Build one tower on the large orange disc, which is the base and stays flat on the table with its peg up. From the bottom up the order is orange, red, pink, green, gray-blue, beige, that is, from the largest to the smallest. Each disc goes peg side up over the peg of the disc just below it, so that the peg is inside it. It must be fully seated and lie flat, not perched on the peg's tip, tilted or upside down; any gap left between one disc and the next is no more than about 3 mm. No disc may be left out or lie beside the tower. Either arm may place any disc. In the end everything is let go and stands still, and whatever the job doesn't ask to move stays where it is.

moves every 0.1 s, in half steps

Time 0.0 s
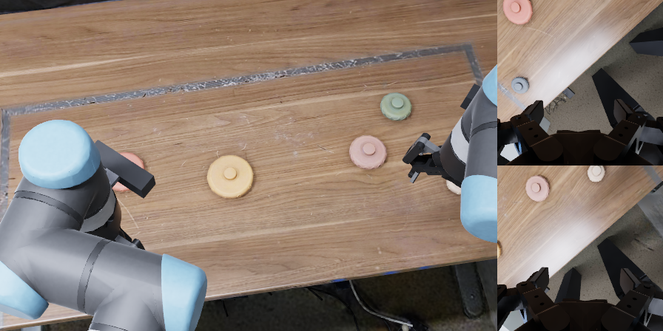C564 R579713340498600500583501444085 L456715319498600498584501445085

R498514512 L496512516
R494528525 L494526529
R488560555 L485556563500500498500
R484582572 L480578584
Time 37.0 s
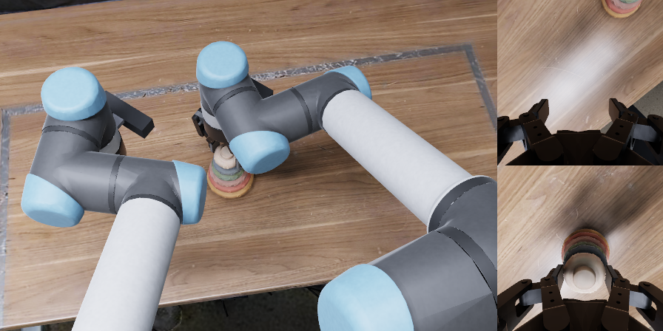C564 R497761380500600500583500444049 L451740355501600500583500445073

R502508500
R502506500
R502506500
R502504500
R502504500
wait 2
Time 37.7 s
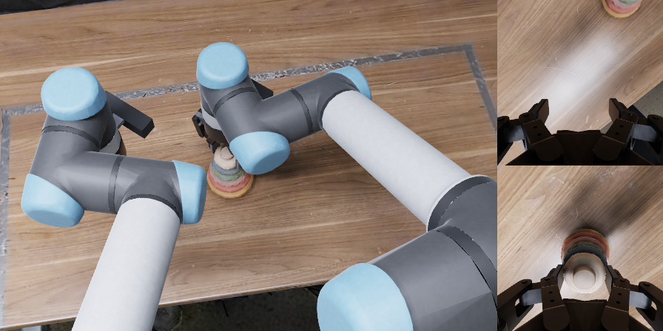C564 R497761380500600500583500444049 L451740355501600500583500445073

R502502500500500500521
R500502500500500500521
R502500500500500500521
R502498500500500500514
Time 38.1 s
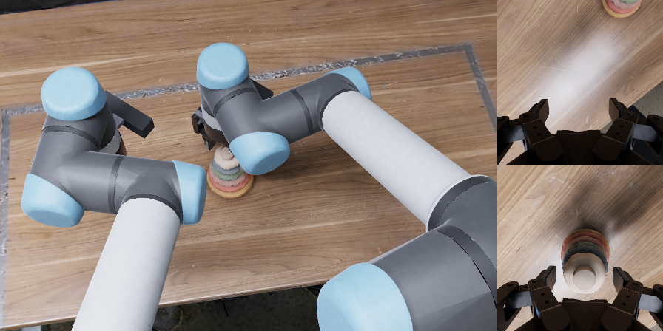C564 R497762380500600500583500444069 L451740355501600500583499445073

R502484500
R500470500
R500440500
R500420500
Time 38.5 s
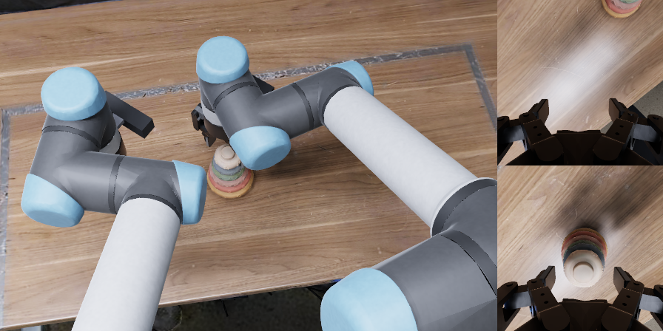C564 R497758380500600499583499444070 L451740355501600500583500445073

R496412497
R493420495
R489444490
R488464486
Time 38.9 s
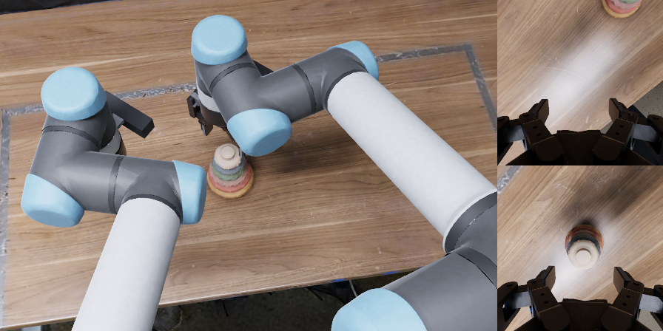C564 R497745379500600499583499444070 L451740355501600500583500445073

R492482489
R495486495
R498490500
R498492500
R498492500
R498492500
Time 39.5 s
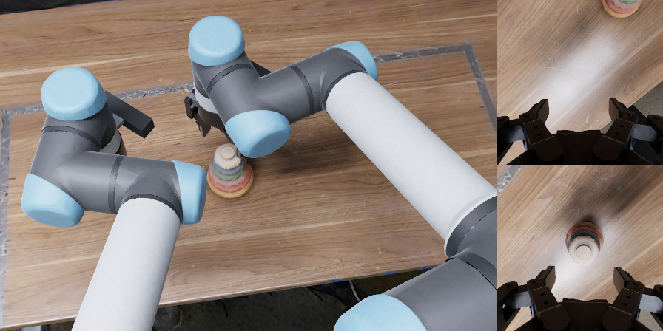C564 R496744378500600500583500444070 L451740355501600500583500445073

R498494500
R498496500
hold
hold
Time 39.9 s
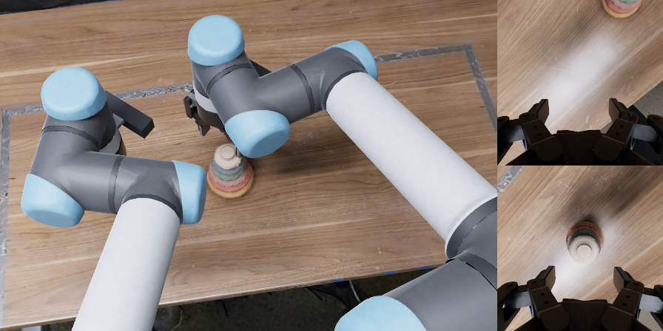C564 R496743378500600500583500444070 L451740355501600500583500445073

hold
hold
hold
hold
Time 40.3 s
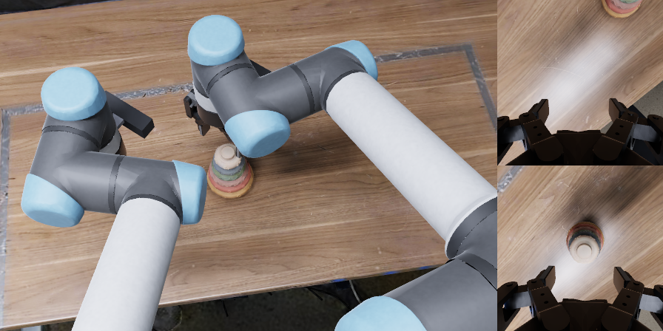C564 R496743378500600500583500444070 L451740355501600500583500445073

hold
hold
hold
hold
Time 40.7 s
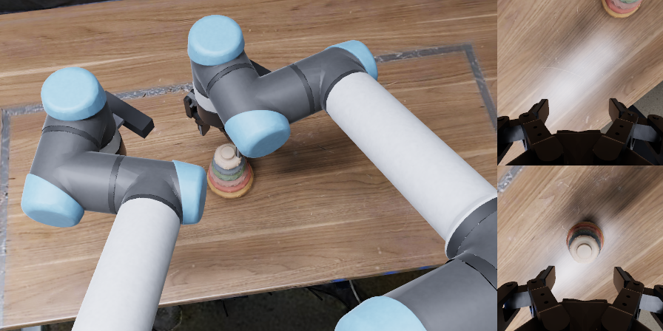C564 R496743378500600500583500444070 L451740355501600500583499445073

done
